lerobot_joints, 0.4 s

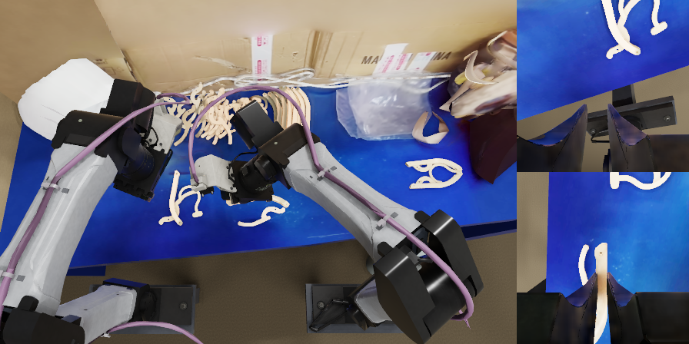R joints 37 96 66 -48 -35 -59, 211 21 95, -21 56 -80, 97 20 -11, 8. L joints -10 82 67 -72 -2 12, 214 205 142, 7 1 -100, -38 -93 -4, 19. Camera 56 -13 811, 28 0 -96, 0 -100 0
{"right_j1.pos": 37.4, "right_j2.pos": 95.6, "right_j3.pos": 66.2, "right_j4.pos": -48.4, "right_j5.pos": -34.9, "right_j6.pos": -58.7, "right_grip.pos": 9, "left_j1.pos": -9.7, "left_j2.pos": 81.6, "left_j3.pos": 67.1, "left_j4.pos": -71.7, "left_j5.pos": -1.5, "left_j6.pos": 12.3, "left_grip.pos": 22}

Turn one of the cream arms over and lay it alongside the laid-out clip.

{"right_j1.pos": 40.4, "right_j2.pos": 102.3, "right_j3.pos": 59.8, "right_j4.pos": -40.7, "right_j5.pos": -30.6, "right_j6.pos": -75.6, "right_grip.pos": 0, "left_j1.pos": -8.8, "left_j2.pos": 82.1, "left_j3.pos": 65.5, "left_j4.pos": -71.7, "left_j5.pos": -2.3, "left_j6.pos": 12.9, "left_grip.pos": 21}
